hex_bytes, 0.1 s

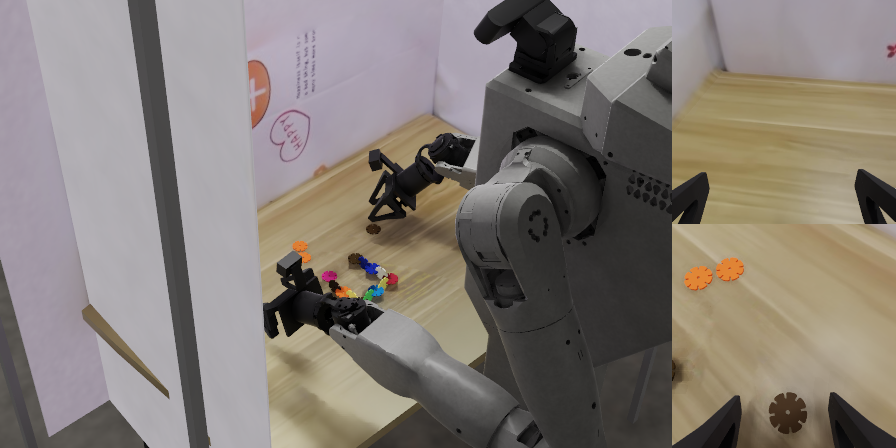R 82 1483 1776, -71 70 1, 7 6 100, 54. L -123 1407 1433, -72 32 62, 65 0 76, 89. Camera 1542, 0 65 76, 100 0 0

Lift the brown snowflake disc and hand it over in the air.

7ED80D8037F881381B657800800800800800800028
